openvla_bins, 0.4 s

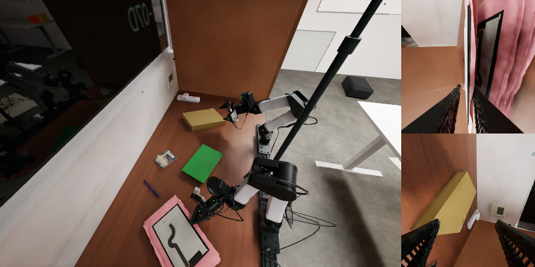R 153 -137 1073, -88 15 45, -40 -74 -54, 89. L -32 379 674, -77 62 -14, 26 51 82, 19. Camera 835, 0 -69 -73

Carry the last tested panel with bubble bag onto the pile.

128 128 128 128 128 128 254 130 135 137 128 128 128 58
